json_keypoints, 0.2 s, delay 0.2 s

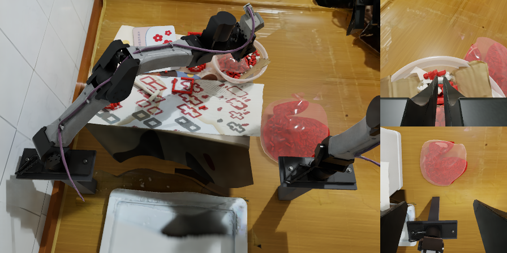R 281 -442 305, 48 -1 -88, 0 -100 1, 87. L 386 -203 96, 42 -85 -31, -90 -44 -1, 6. Camera -252 -9 868, 41 1 -91, 3 -100 1
{"right": {"points": [223.0, -441.2, 410.2, 280.8, -388.5, 304.6, 281.2, -495.5, 305.7]}, "left": {"points": [335.7, -100.6, 132.4, 374.3, -208.9, 95.5, 398.0, -197.3, 95.7]}}

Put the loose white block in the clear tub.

{"right": {"points": [223.0, -441.2, 410.3, 280.9, -388.6, 304.7, 281.3, -495.6, 305.8]}, "left": {"points": [333.7, -101.3, 120.3, 375.0, -207.2, 80.6, 392.9, -198.3, 80.5]}}
